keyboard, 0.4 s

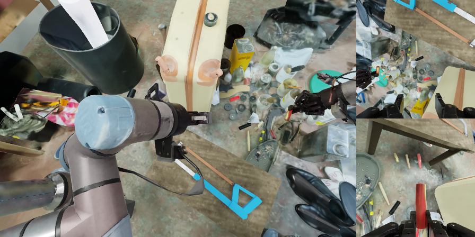R 425 702 277, -53 85 5, -73 -49 47, 16. L 18 468 166, 48 82 30, -88 45 16, 50. Camera 1129, -8 94 33, 100 8 0

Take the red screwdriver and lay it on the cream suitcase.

R> a69 r46 s14 i5 q9 j7 x16 L> d96 f44 w14 k3 e1 l7
